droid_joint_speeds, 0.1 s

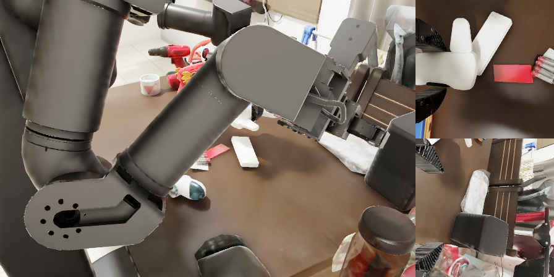R joints 22 -12 -30 -153 1 72 45, 374 -329 273, 78 23 -58, 26 -96 -3, 105. L joints -51 25 -68 -79 -48 -30 -78, 441 59 88, 8 -1 -100, -18 98 -3, 59. Camera -109 -639 598, 41 71 -56, 86 -50 -1

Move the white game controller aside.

[0.00, 0.00, 0.00, 0.00, 0.00, 0.00, 0.00, 0.00, 0.07, -0.19, 0.17, 0.23, 0.04, 0.61, -0.18, 0.83]
